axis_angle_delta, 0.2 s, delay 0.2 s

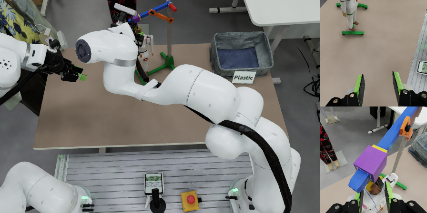R 580 70 341, 73 -40 -55, -48 -88 0, 40. L 414 287 304, 13 -68 -72, -86 -44 26, 50. Camera -140 -8 1093, 45 -1 -89, -4 -100 -1

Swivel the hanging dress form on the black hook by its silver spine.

right position: 0.4 -0.3 -0.4; rotation: 0.17 -0.08 0.98 0.4; gripper: 0.0
left position: 0.0 0.0 0.0; gripper: 5.0
